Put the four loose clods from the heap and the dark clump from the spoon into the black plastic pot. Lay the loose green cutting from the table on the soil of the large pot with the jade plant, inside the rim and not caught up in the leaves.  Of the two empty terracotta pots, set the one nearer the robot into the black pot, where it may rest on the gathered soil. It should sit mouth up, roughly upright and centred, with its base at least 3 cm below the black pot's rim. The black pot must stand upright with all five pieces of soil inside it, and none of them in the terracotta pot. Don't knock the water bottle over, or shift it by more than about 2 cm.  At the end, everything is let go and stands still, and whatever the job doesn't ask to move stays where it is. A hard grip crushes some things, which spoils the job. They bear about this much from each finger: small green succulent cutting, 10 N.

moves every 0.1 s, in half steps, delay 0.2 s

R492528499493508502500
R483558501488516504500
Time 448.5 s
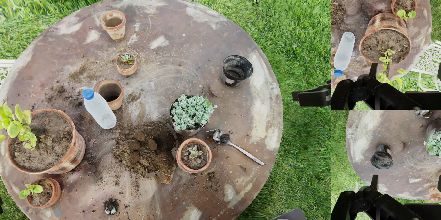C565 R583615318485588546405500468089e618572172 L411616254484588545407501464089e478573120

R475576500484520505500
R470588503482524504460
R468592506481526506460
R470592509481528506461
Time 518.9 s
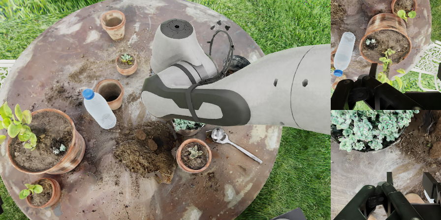C565 R490676336486599499434490425051e572556262 L411616254484588545407501464089e478573120

R482522446494508485500
R486520453496506486500
R488518460496506488500
R489518463497506489500
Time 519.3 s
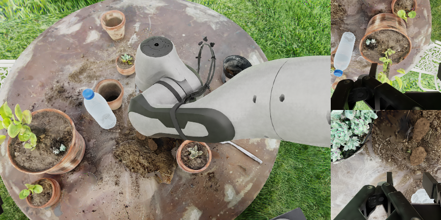C565 R483680327488599496433489427051e569557262 L411616254484588545407501464089e478573120

R489518463497506489500
R492514468497506489500
R496512473499506489500
R500508481499506489500
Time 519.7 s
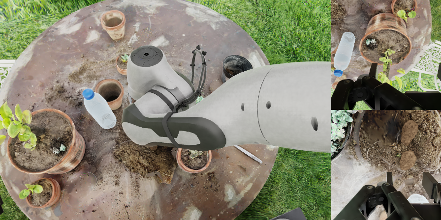C565 R479684321490599494432488428051e566558262 L411616254484588545407501464089e478573120

R503506484501504490500
R502506486501504492500
R502506486501504492500
R501506485501504492500
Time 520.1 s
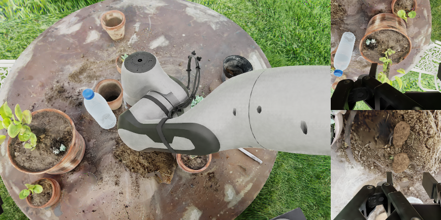C565 R477685319490599493431488428051e565559262 L411616254484588545407501464089e478573120

R504504489503504492500
R507502492503504492500
R509500497503504492500
R511498499503504492500
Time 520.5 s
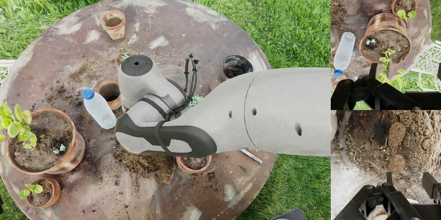C565 R476686317491599492431488429051e564560262 L411616254484588545407501464089e478573120

R511498499503504492500
R513498500503504492500
R511498497503504492500
R511498497502502494500
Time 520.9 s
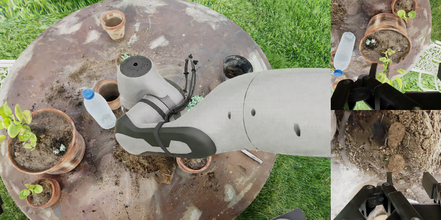C565 R476686317491599493430489429051e564560262 L411616254484588545407501464089e478573120

R511498497
R511498499
R508496501
R506496500
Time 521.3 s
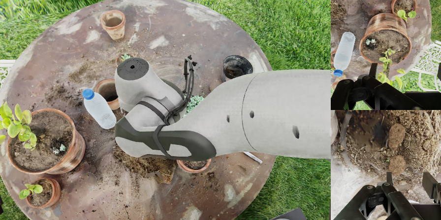C565 R476687317493600494429491430051e563560262 L411616254484588545407501464089e478573120

R503494499
R501494498
R501494498
R501496498
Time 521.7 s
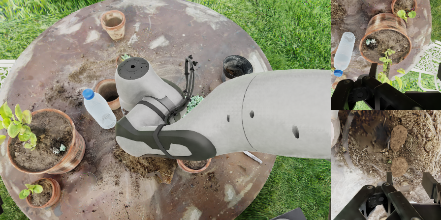C565 R477687317494600494429492430051e563560262 L411616254484588545407501464089e478573120

hold
hold
hold
hold
